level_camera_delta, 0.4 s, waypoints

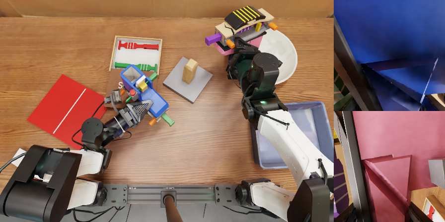R 220 570 391, -10 29 95, -9 95 -30, 45. L -54 644 224, 80 2 60, 14 -98 -14, 46. Camera 816, 1 95 30, 100 -1 0

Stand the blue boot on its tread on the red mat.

R449477470509479506455 L441496529500458498455
